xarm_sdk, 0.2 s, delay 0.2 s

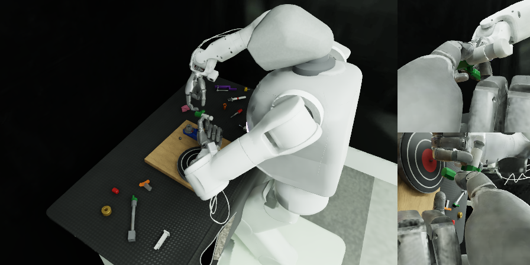R 427 -47 219, -75 51 -42, -58 -20 79, 26, tips -42 -79 196, -39 -112 195, -21 -77 97, -3 -80 91, 17 -87 79. L 375 9 228, 40 -37 84, -14 -93 -34, 16, tips -41 88 192, -41 112 193, -20 80 101, 0 82 92, 19 85 84. Camera -75 837 1086, 35 -61 -71, -86 -51 1
right.set_servo_cartesian([427.3, -47.1, 218.7, 118.4, 26.8, -110.6])
right.set_gripper_position(233)
right.move_thumb(-42.2, -79.3, 195.9)
right.move_index(-39.2, -112.2, 195.2)
right.move_middle(-21.4, -76.7, 97.0)
right.move_ring(-2.9, -80.1, 91.3)
right.move_little(17.1, -86.7, 79.3)
left.set_servo_cartesian([374.7, 9.1, 227.5, -22.1, -25.2, -178.7])
left.set_gripper_position(140)
left.move_thumb(-40.9, 88.2, 191.7)
left.move_index(-40.6, 111.6, 192.6)
left.move_middle(-20.3, 79.7, 100.5)
left.move_ring(0.0, 81.8, 91.6)
left.move_little(18.9, 85.5, 83.9)

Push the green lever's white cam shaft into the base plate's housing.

right.set_servo_cartesian([413.5, -38.6, 212.2, 118.3, 26.8, -110.7])
right.set_gripper_position(230)
left.set_servo_cartesian([374.8, 9.1, 227.7, -22.1, -25.2, -178.7])
left.set_gripper_position(0)
left.move_thumb(-40.9, 88.1, 191.7)
